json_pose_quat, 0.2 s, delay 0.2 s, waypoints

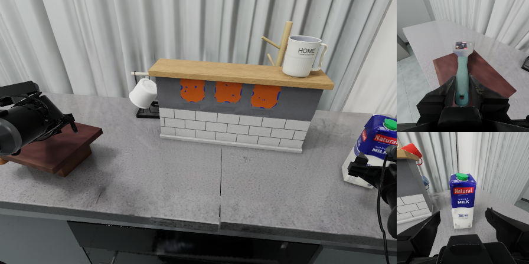R 342 -414 141, 93 -33 -17, -33 -94 0, 99. L 312 452 174, 52 65 -56, 77 -64 -2, 27. Camera -103 -1 503, 81 8 -58, 11 -99 2
{"right": {"position": [0.342, -0.414, 0.141], "rotation": [0.108, 0.756, -0.128, 0.633], "gripper": 0.099}, "left": {"position": [0.312, 0.452, 0.174], "rotation": [0.208, -0.800, -0.371, -0.423], "gripper": 0.027}}

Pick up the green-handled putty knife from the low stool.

{"right": {"rotation": [0.105, 0.759, -0.122, 0.631], "gripper": 0.100}, "left": {"position": [0.315, 0.449, 0.186], "rotation": [0.203, -0.796, -0.364, -0.440], "gripper": 0.000}}
